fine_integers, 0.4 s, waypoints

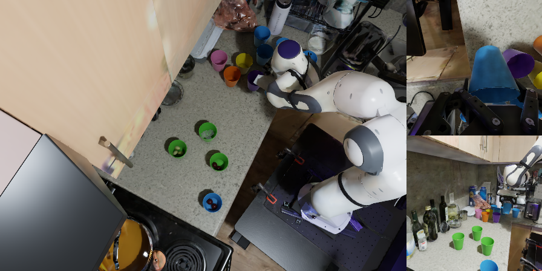R 407 -271 179, -1 -17 -99, 100 3 -1, 78. Camera 285 389 1424, 17 -22 -96, -79 -61 0
40744,-27078,17929,21016,21713,-1943,7766

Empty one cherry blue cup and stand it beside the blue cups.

42280,-35032,17597,19757,20274,-3912,3804
